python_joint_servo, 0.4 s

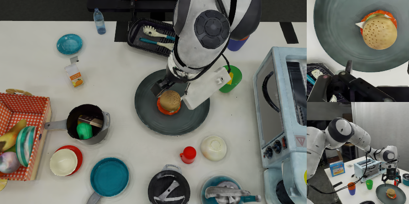R joints 35 41 -35 -96 16 117 136, 614 26 123, -22 -17 -96, 64 -77 -2, 88. Camera 1029 -25 826, -45 0 -89, 0 100 0
arm.servo_j([0.611, 0.722, -0.614, -1.674, 0.274, 2.049, 2.377])
arm.gripper.move(0.088)

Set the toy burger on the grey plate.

arm.servo_j([0.718, 0.553, -0.680, -1.865, 0.200, 2.099, 2.421])
